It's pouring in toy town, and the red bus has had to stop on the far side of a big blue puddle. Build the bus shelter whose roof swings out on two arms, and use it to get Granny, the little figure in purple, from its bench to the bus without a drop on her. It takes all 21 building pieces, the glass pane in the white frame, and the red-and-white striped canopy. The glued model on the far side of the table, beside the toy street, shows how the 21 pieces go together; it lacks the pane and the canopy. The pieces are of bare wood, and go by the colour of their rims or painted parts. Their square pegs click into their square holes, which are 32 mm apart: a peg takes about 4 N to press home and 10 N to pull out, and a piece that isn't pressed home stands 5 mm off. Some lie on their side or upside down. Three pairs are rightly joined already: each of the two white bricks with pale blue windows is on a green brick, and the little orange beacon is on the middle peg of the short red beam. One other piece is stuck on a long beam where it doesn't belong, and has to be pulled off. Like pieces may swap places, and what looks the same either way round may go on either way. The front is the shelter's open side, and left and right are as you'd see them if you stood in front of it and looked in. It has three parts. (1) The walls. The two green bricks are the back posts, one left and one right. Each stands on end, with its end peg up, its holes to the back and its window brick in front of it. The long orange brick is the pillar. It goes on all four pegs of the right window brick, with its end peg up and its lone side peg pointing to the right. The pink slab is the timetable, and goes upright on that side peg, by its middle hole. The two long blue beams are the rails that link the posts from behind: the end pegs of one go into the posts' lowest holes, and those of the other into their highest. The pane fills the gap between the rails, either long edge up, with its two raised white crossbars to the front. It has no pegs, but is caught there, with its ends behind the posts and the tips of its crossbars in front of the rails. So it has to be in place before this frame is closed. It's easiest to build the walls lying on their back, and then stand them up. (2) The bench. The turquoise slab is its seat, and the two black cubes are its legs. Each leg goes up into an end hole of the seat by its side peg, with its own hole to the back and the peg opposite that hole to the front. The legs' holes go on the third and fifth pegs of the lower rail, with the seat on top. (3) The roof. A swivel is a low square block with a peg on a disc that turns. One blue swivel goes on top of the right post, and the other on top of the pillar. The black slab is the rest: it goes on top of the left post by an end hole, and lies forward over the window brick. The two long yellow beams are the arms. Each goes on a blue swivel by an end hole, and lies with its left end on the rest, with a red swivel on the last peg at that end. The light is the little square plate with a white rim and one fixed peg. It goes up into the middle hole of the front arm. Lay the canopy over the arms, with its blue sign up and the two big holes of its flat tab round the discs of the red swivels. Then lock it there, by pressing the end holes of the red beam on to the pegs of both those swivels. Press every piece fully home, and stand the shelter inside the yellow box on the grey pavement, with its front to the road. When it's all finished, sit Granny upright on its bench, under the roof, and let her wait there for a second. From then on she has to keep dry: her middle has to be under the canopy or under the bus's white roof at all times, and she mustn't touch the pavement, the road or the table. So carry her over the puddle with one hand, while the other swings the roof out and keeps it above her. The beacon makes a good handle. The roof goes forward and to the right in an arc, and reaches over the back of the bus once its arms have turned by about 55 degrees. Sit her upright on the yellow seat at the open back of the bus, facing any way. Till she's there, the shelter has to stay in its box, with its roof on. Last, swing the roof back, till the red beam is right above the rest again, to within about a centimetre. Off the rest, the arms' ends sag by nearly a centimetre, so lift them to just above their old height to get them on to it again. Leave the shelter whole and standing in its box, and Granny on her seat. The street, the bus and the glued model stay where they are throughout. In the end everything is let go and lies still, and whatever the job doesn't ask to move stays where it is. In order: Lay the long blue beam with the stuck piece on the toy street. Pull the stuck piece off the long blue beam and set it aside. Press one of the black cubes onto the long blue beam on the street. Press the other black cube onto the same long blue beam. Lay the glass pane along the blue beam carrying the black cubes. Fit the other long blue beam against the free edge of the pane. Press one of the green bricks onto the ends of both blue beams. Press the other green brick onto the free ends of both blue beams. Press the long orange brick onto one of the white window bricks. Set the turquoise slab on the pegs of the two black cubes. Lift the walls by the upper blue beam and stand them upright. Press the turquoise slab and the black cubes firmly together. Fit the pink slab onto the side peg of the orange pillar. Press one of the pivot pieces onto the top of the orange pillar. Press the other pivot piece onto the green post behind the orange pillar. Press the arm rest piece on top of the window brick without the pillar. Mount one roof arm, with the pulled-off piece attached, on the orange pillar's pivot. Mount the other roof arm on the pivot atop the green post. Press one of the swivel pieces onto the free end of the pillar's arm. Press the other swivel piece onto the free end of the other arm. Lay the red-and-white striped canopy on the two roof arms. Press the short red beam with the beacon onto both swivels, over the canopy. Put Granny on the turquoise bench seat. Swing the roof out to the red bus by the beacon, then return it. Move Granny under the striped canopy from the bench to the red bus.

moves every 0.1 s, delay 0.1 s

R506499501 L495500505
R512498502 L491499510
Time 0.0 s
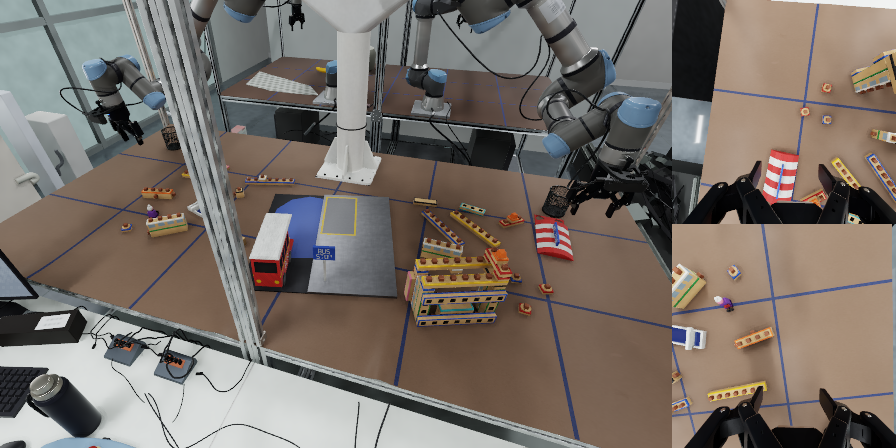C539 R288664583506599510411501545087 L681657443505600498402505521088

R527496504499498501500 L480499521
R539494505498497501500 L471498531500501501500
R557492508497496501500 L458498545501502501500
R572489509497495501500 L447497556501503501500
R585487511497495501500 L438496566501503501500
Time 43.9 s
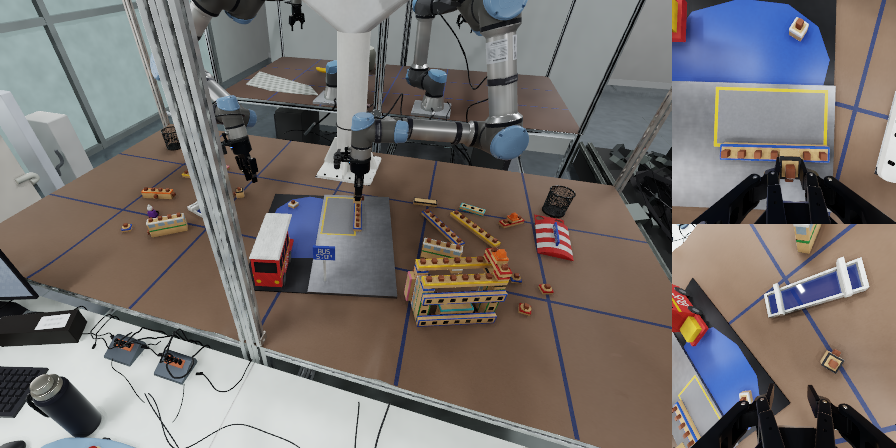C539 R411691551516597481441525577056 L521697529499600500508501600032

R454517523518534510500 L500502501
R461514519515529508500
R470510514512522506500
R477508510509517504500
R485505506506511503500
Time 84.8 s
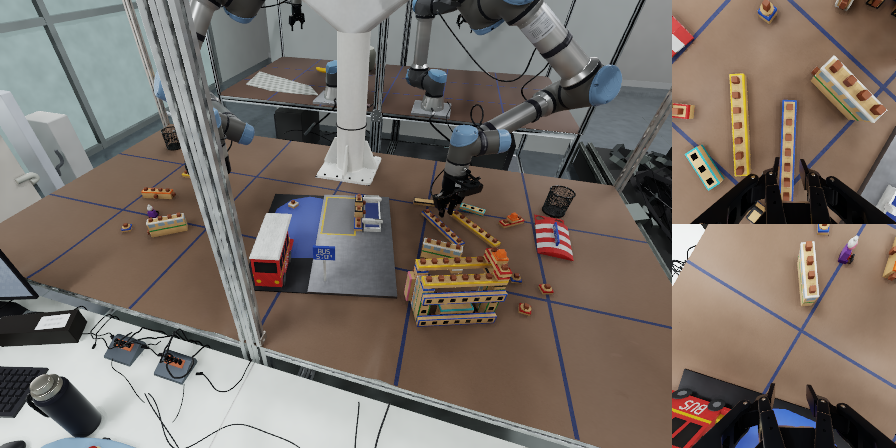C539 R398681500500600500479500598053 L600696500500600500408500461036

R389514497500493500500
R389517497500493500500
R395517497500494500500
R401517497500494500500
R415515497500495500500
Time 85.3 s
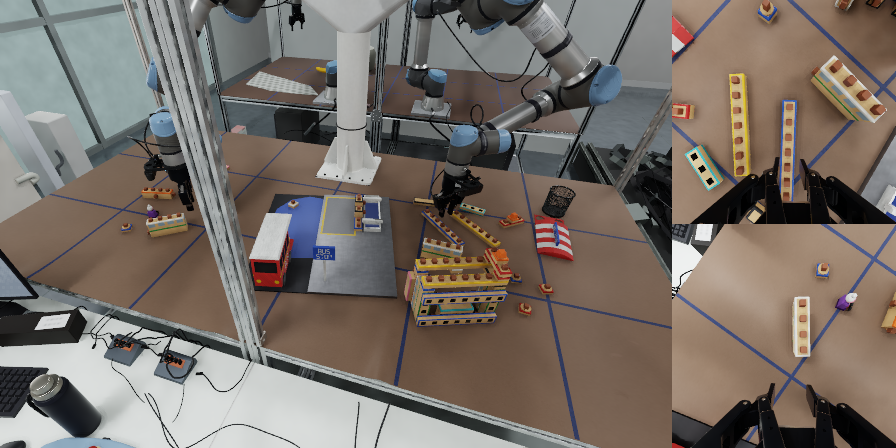C539 R365685499500600500472500596053 L600696500500600500408500461036

R427514498500496500500
R444511498500497500500
R458508499
R473506499
R483503499
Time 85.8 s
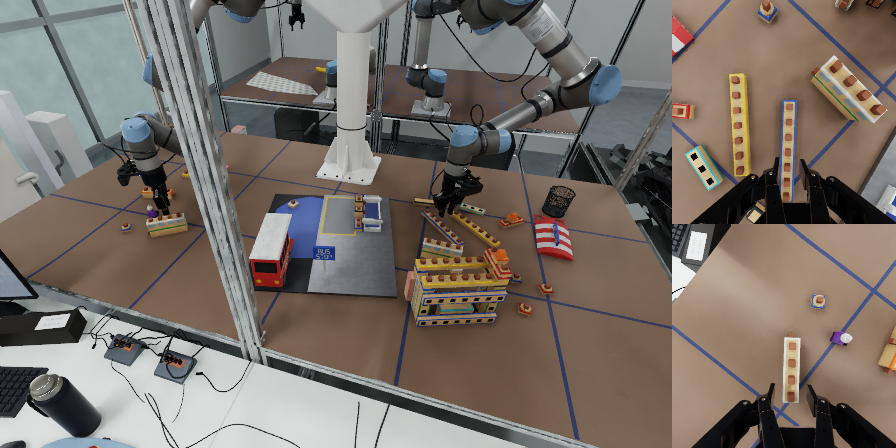C539 R345689499500600500469500595053 L600696500500600500408500461036

R491502499
R495501499
R498501499
hold
hold
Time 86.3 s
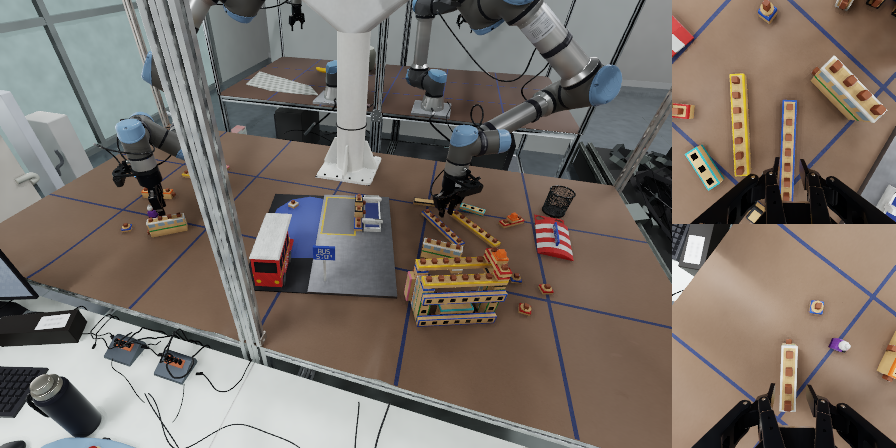C539 R341690499500600500468500595053 L600696500500600500408500461036

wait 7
L500507501
L499513502
L499523503
L499532504
L499532503
L499529502
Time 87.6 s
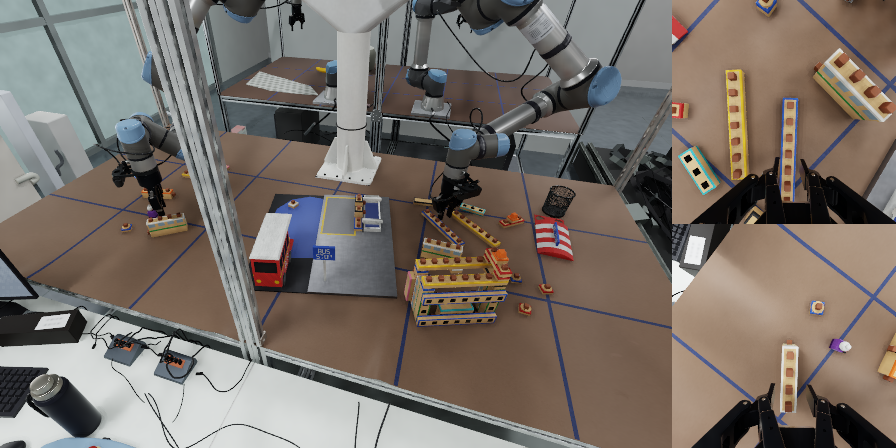C539 R341690498500600500468500595053 L599701501500600500408500461036

L499524501
L499519501
L500514500
L500510500
L500505500500500500465
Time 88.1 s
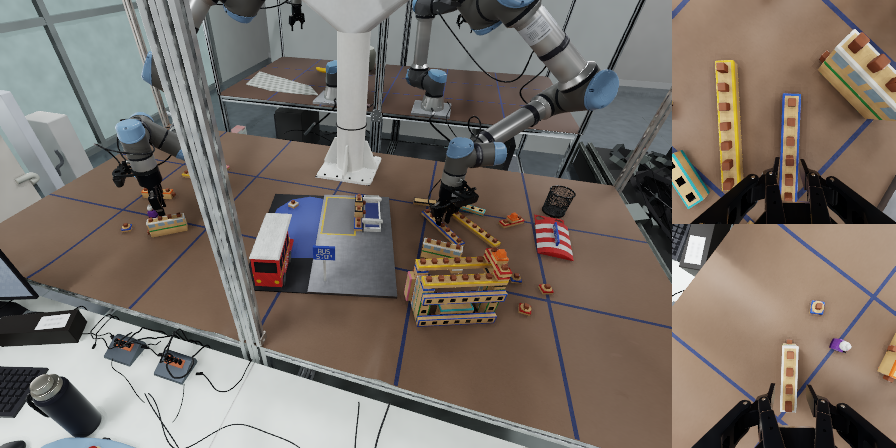C539 R341690498500600500468500595053 L599707501500600500408500461036

L500502500500500500465
L500500500500500500465
L500500499
L500500499500500500475
L500500499500500500487
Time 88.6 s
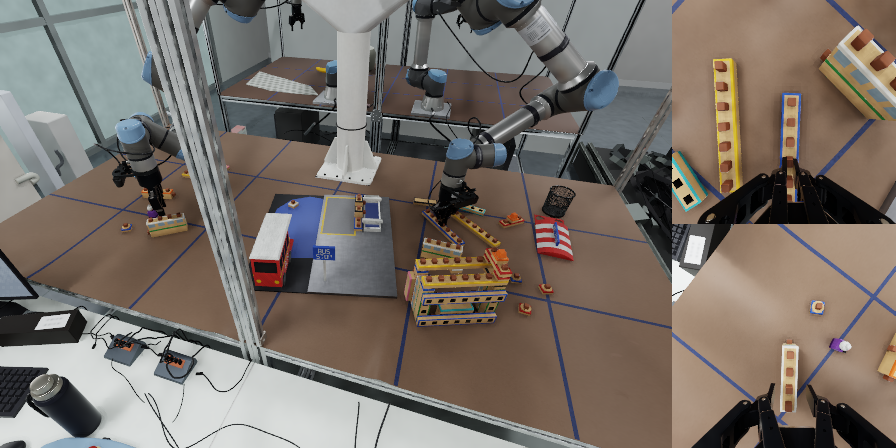C539 R341690498500600500468500595053 L599708501500600500408500461013

L501497500500500500487
L501498499500500500487
L501498499
L500498499
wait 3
L500493500
L500486500
L494478502500501500490
L490472504500503500490
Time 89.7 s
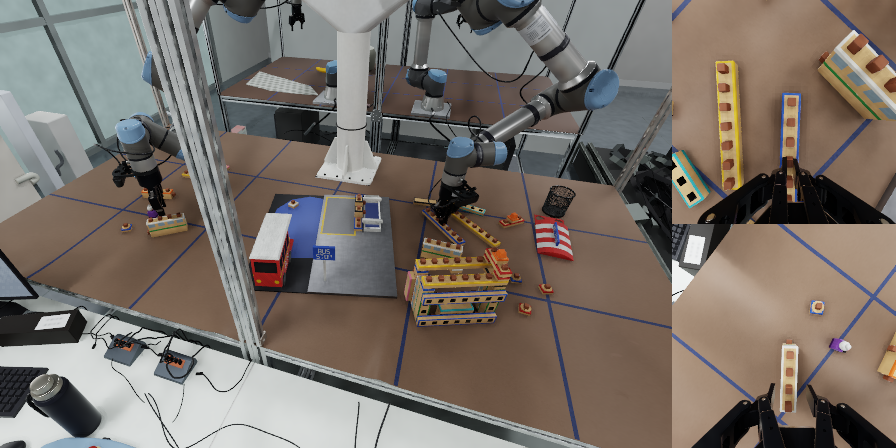C539 R341690499500600500468500595053 L599706501500600500408500461013

L476473510500507500490
L465476514500510500490
L446483521500515500490
L431489528500519500490
L418494533500523500490
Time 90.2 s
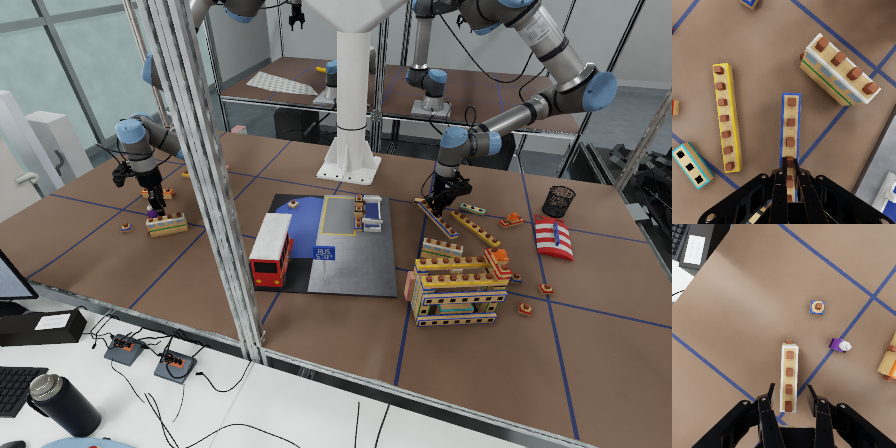C539 R341690499500600500468500595053 L591699504500600500405500468013

L410497536500525500490
L412501536500525500490
L416505534500524500490
L428509530500521500490
L439513525500517500490
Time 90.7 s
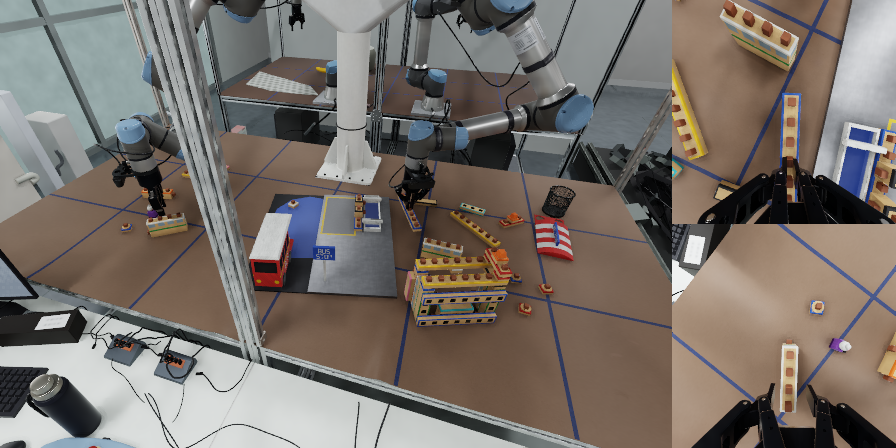C539 R341690499500600500468500595053 L566698514500600500400500492013

L454513520500513500490
L466512515500510500490
L478509510500506500490
L487506506500504500490
L493504504
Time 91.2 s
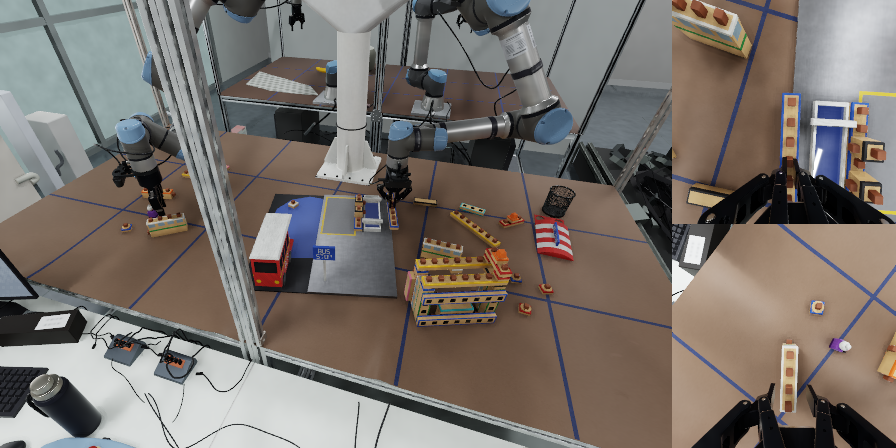C539 R341690499500600500468500595053 L553701520500600500400500506013

L497503502
L499503502
L499503501
L500502501
hold
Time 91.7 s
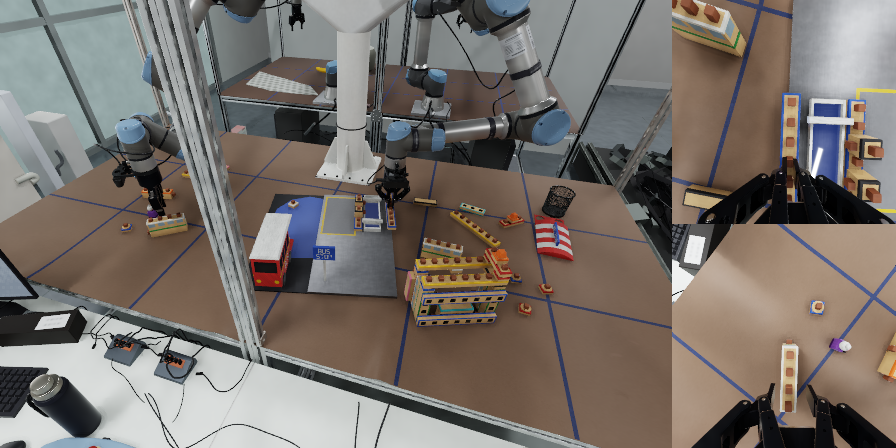C539 R341690499500600500468500595053 L552702520500600500400500507013

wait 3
L498501500
L495503501
L493505502
L491506503
L491507503
L491507503
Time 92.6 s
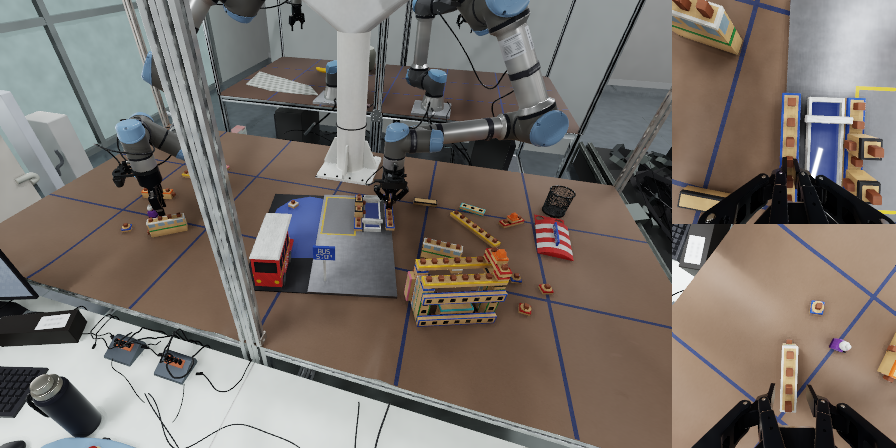C539 R341690499500600500468500595053 L550703521500600500400500507013

L493506502
L495505501
L497504500
L498503500
L499502500501500499514
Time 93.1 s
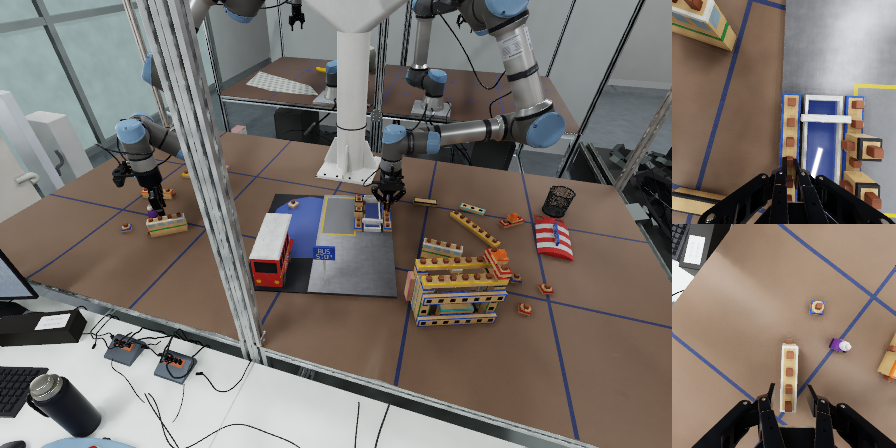C539 R341690499500600500468500595053 L548705522500600500400500507013

hold
hold
hold
hold
L500500499500500500490
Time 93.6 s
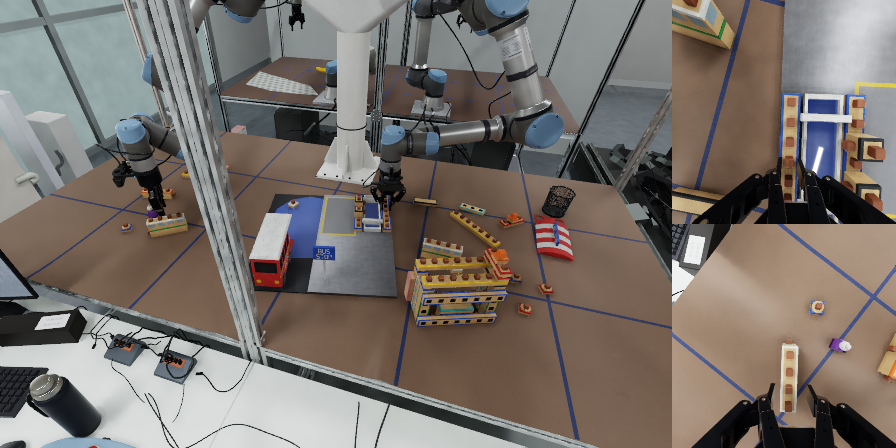C539 R341690499500600500468500595053 L548705522501600501400501507027

L500500499500500500490
L500500500499500501490
hold
hold
hold
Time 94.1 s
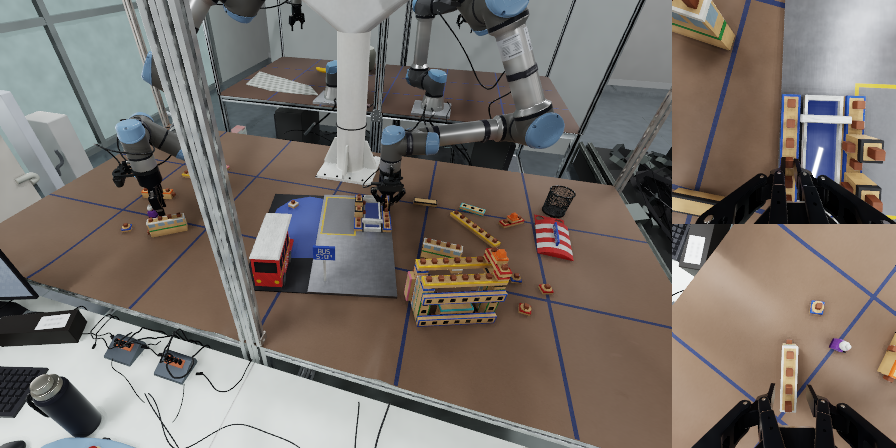C539 R341690499500600500468500595053 L548705521501600501400500507017

hold
hold
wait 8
L498500499
L496500499
L494500499
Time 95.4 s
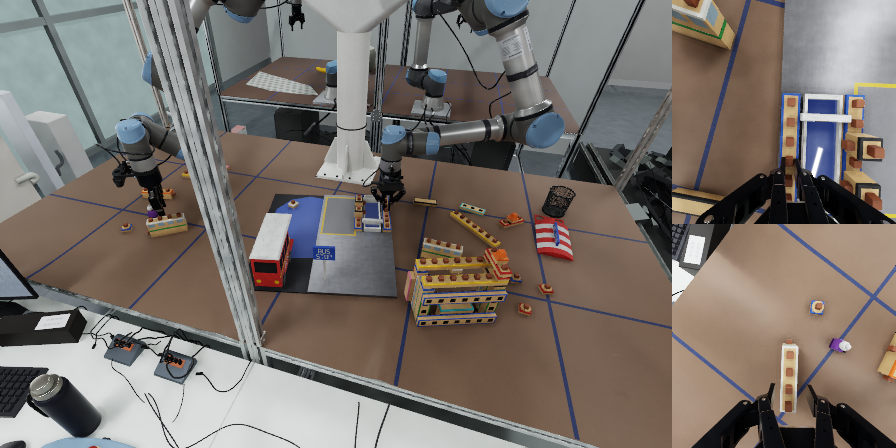C539 R341690499500600500468500595053 L548705522500600501400500508017

L494500499
L493501499
L493501499
L493501499
L494501500
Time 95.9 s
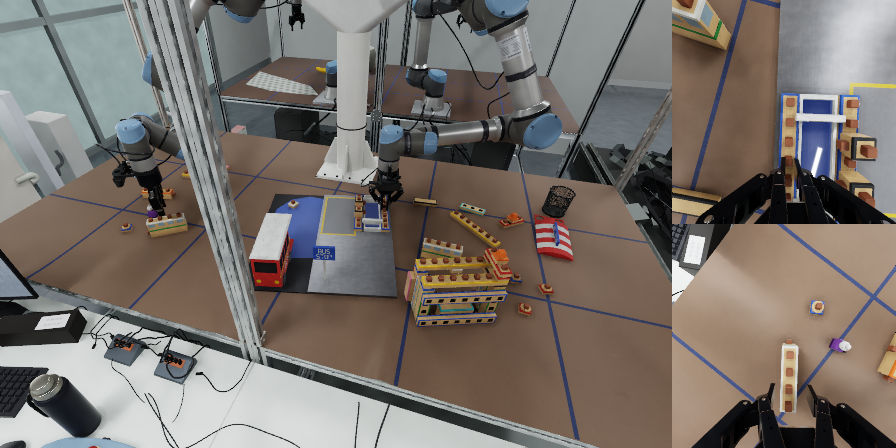C539 R341690499500600500468500595053 L546705522500600501400500508017

L495501500
L497501500
hold
hold
hold
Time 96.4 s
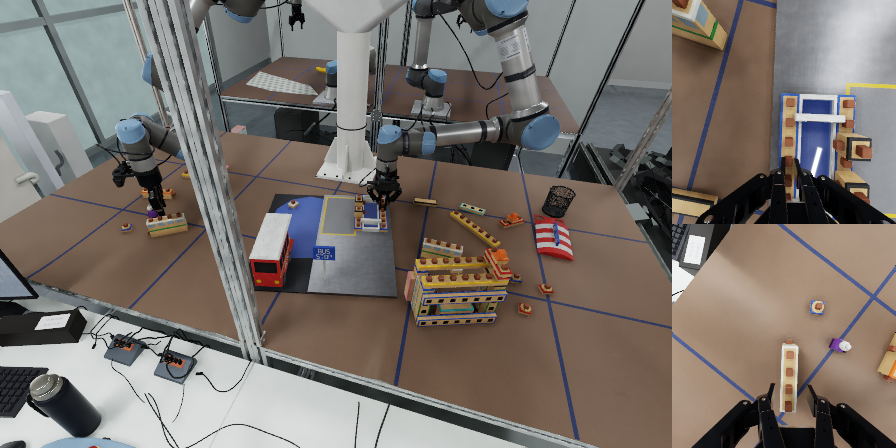C539 R341690499500600500468500595053 L545705522500600501400500508017

hold
R500506500 L501501500500500499511
R501513500 L500500500500500499511
R501521500 L500500500500500500511
R503527500 L500500500500500500511
R503526499 L500493500
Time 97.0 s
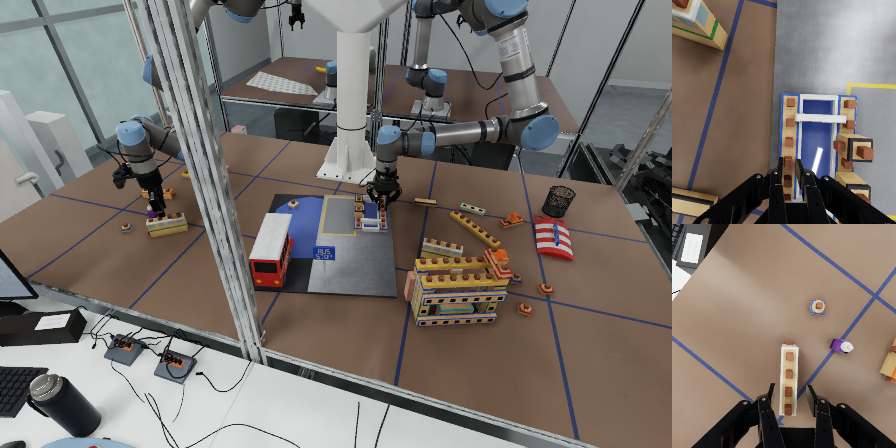C539 R341692499500600500468500595053 L545705522500600501400500507027

R502523499 L500486500
R502521499 L501473498500499500500
R501520499 L502461497
R501519500 L507458490500494500526
R501519500 L512459484500490500526
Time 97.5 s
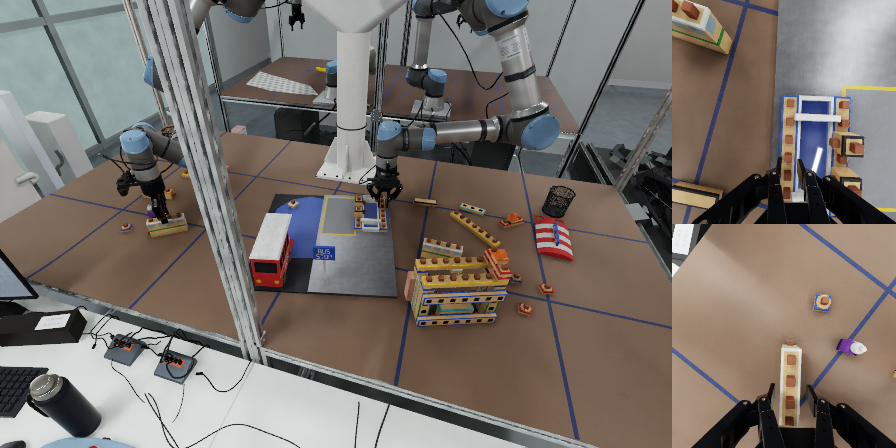C539 R341699498500600500468500595053 L545700522501600501400501507029

R502515500 L520462473500483500526
R502511500 L527465463500477500526
R502506500499500500460 L537471450500469500515
R502502500499500500460 L545476439500463501500
R501501500499500500460 L553483429500456501500
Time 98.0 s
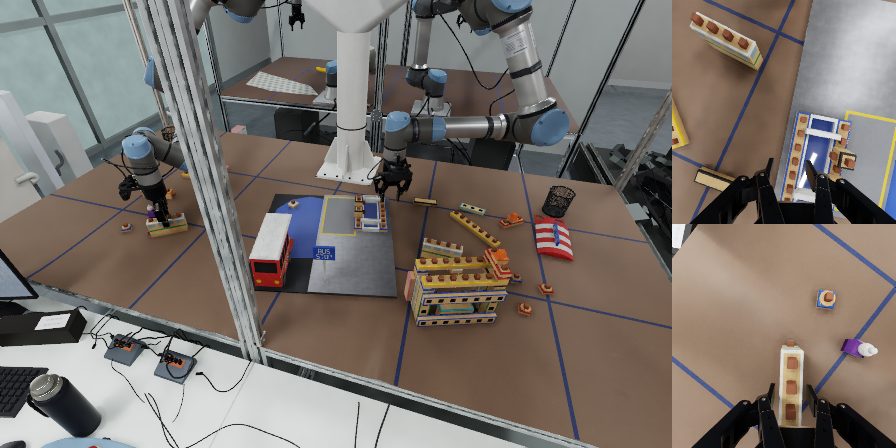C539 R342703498500600500468500595053 L551690513501600501401501488054

L559488421499451501500
R500500501500500500460 L563494417500448500500
R501500500500500500467 L565496415499447500500
R501500500500500500467 L562499418500449500500
R501500500500500500467 L560501422500452500500
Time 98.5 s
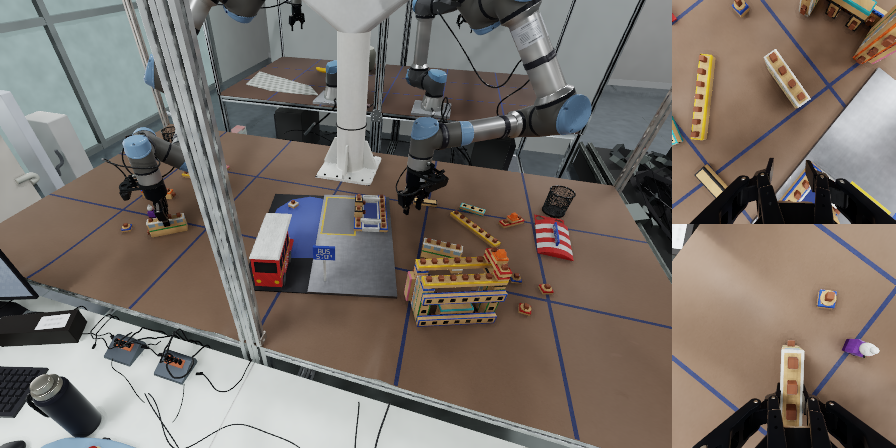C539 R342703498500600500469501595032 L568687490500600500418501442054

L553503431500457500500
L548505438500461500500
L540506448499468500500
L534506456499473500500
L526505467499480500500
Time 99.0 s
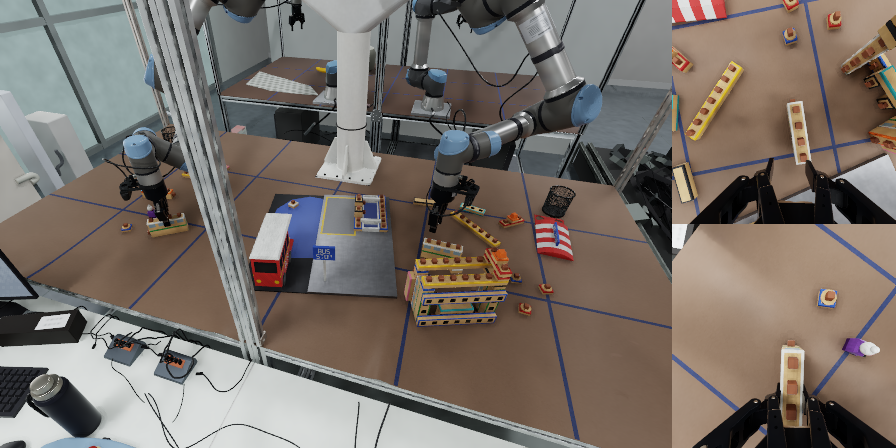C539 R342703498500600499468501595032 L583688469500600500451501413054

L519504475500485500500
L513503484500490500500
L507501490500494500500
L503500494500497500500
L502499497
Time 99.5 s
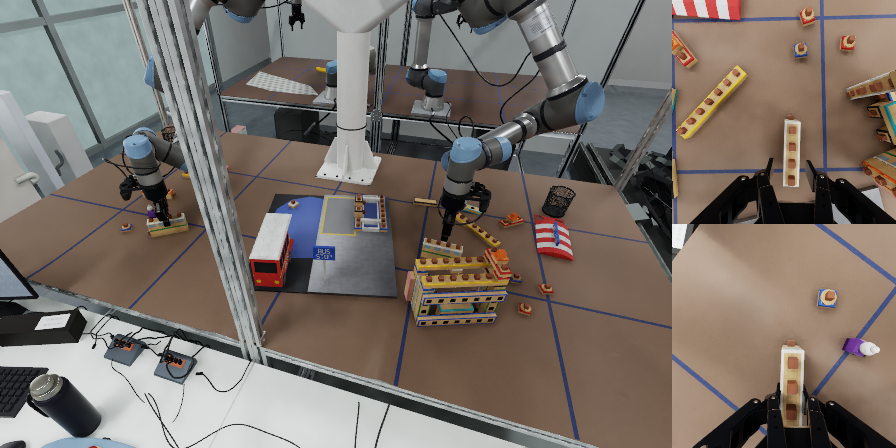C539 R342703498500600499468501595032 L589689462501600500464501407054

L501499498
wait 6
R500493500
R500487500
R505477500500497500490
R509469500500495500490
R522468500500490500490
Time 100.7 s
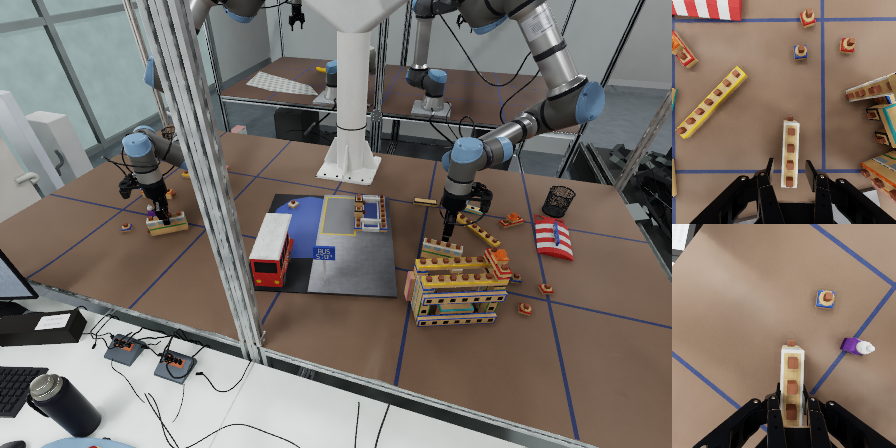C539 R342700499500600500468500595032 L589689462501600500465500406054

R533469500500486500490
R549467500500479500490
R562466500500474500490
R577463500500468501490
R588459500499464500490
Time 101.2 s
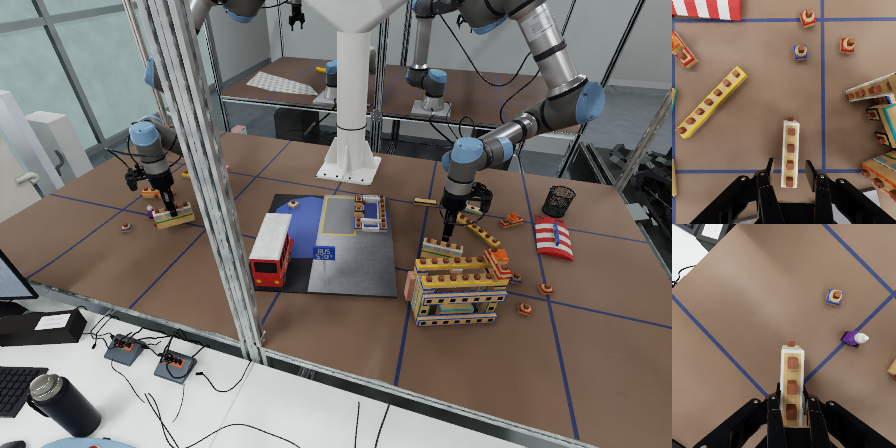C539 R353691499500600500453500588032 L589689462501600500465500406054

R595456499499461500490
R599454500499459500490
R601453500500458500490
R602453500500457500490
R602452501500457500490
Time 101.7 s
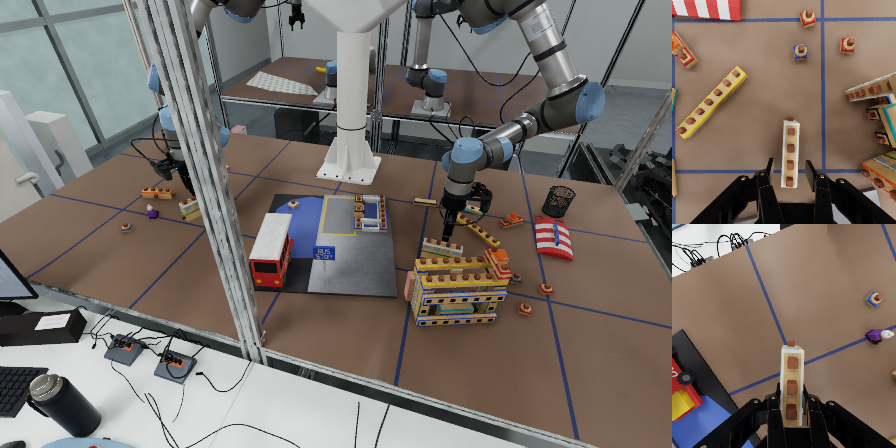C539 R380678498500600500423500563032 L589689462501600500465500406054

R602452501499457500490
R602452501499458500490
R602452501499458500490
R603456501499458500490
R603459501500458500490
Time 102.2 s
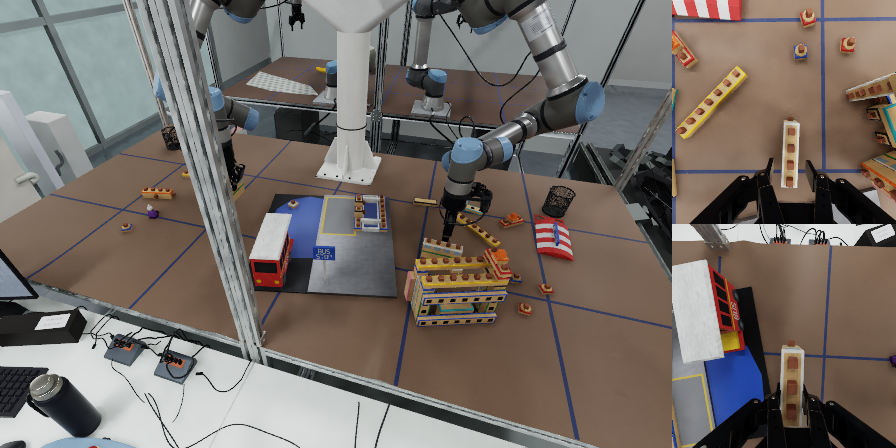C539 R410664498500600500403500524032 L589689462501600500465500406054

R603472501500457500490
R602483501500457500490
R603501501500457500490
R602517501500457500490
R603528501500457500490
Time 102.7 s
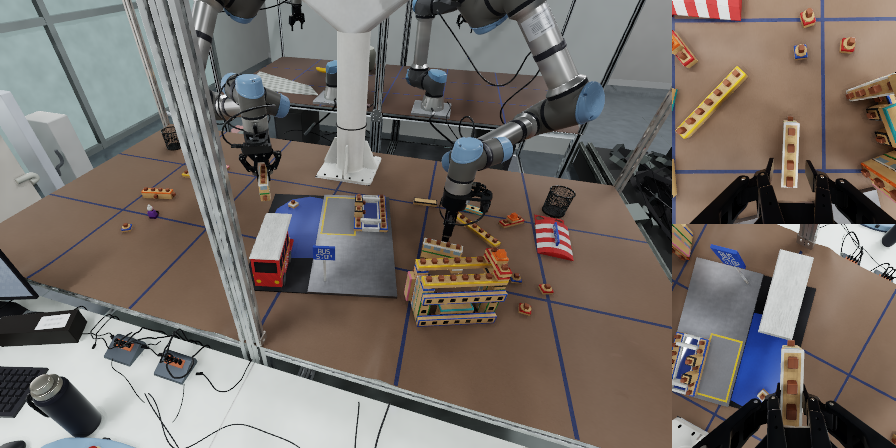C539 R441657498500600500402500480032 L589689462501600500465500406054

R604535500499457499490
R604539500499457499490
R605541500499457499490
R605541501499457500490
R605541501499457500490
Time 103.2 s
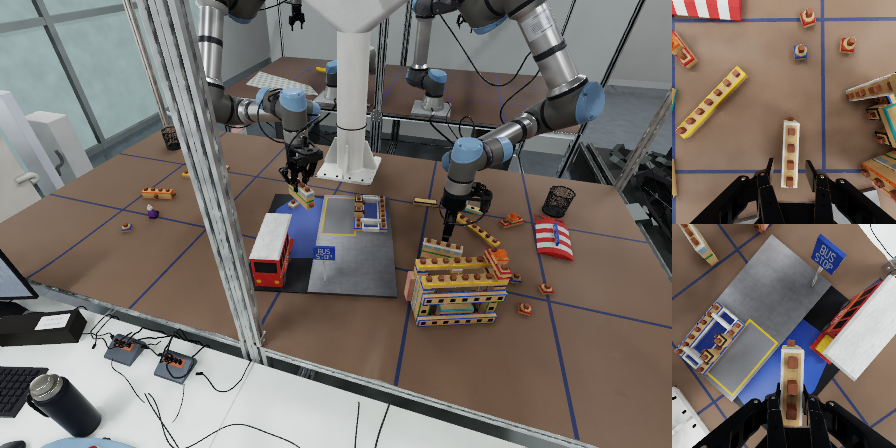C539 R471668498500600500420501440032 L589689462501600500465500406054

R605541501500457500490
R605541501500457500490
R601540501500459500490
R597538501500460499490
R588535501499464499490
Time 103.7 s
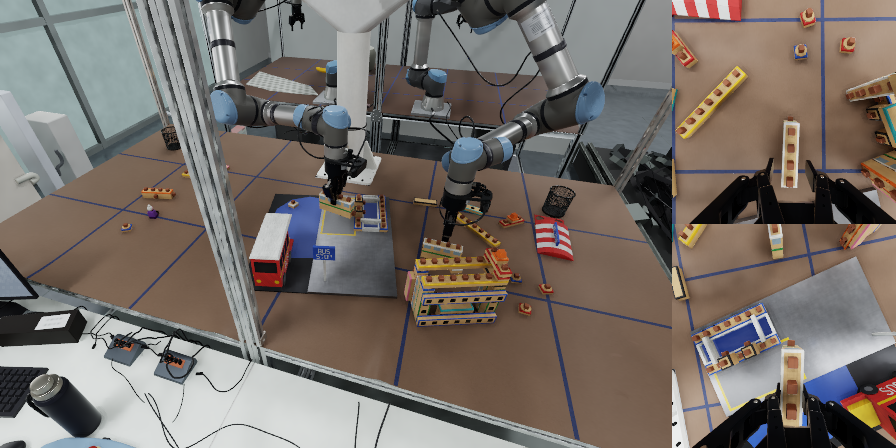C539 R502681497500600501453500412032 L589689462501600500465500406054

R580531501499468499490
R568526501499473500490
R558521501500477500490
R544516501500482500490
R534511501500486500490
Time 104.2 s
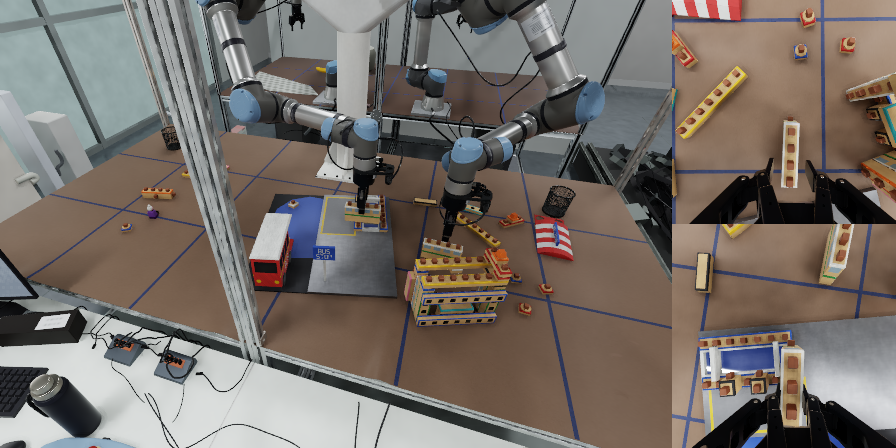C539 R524690498500600500483500401032 L589689462501600500465500406054

R523506501500491499490
R515503500499495499490
R509501500
R506500500
R504499500
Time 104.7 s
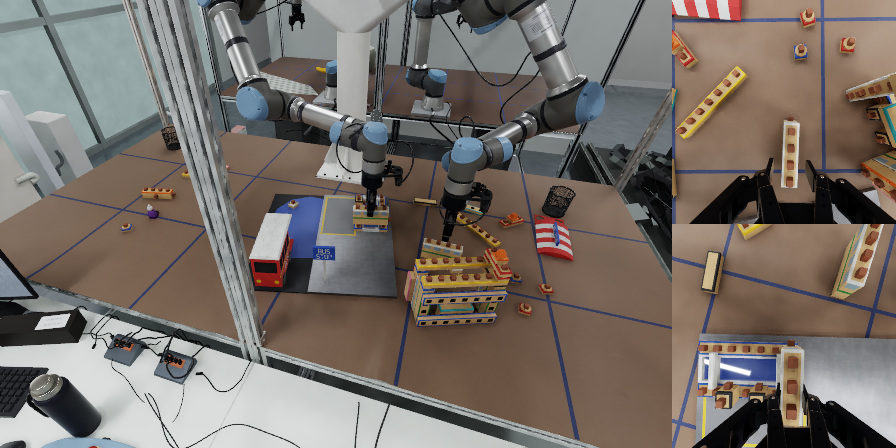C539 R530693498500600500492501400032 L589689462501600500465500406054

R503499500
R503499500
R502498500
R502498500
R501499500
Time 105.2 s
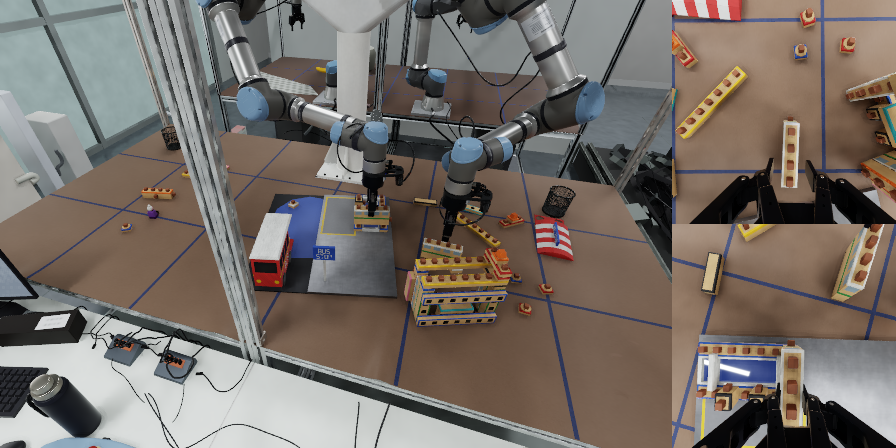C539 R531693498501600500493500400032 L589689462501600500465500406054

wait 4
R499501499
R498502499
R498503499501500500490
R498503499
R498503499
R499502498
R498502498
R499501498
